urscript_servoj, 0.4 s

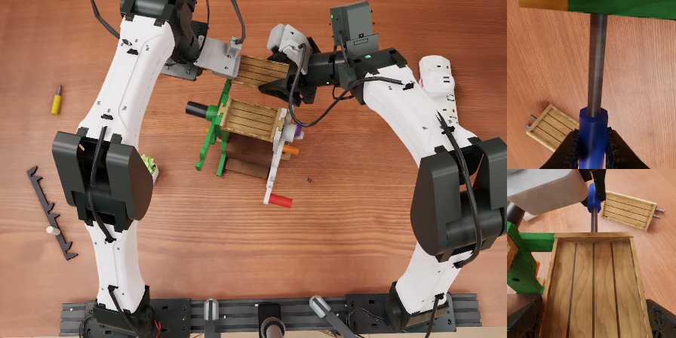R joints 15 112 83 -23 -48 -42, 433 -14 169, 23 82 -52, 96 -28 -2, 62. L joints -15 126 121 -70 1 92, 473 129 154, 24 -9 -97, -93 26 -26, 15. Camera 27 19 880, 30 0 -95, -3 -100 -1
servoj([0.2575, 1.9514, 1.4567, -0.3998, -0.8335, -0.7249]) # right
rq_move(82) # right
servoj([-0.2565, 2.1949, 2.1174, -1.2269, 0.0258, 1.6052]) # left
rq_move(214) # left

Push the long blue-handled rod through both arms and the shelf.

servoj([0.2575, 1.9514, 1.4567, -0.4002, -0.8356, -0.7249]) # right
rq_move(197) # right
servoj([-0.2919, 2.1962, 2.1195, -1.2284, 0.0378, 1.5788]) # left
rq_move(255) # left
